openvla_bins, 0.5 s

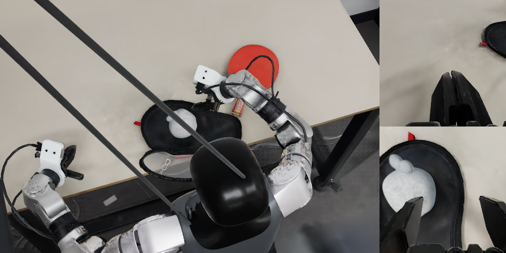R 23 -73 1269, -66 16 74, 30 -85 44, 56. L -293 55 1191, 29 -56 78, 95 26 -16, 0. Camera 1187, 0 -46 -89

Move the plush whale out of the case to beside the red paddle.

128 146 116 126 132 121 255 128 128 128 128 128 128 0
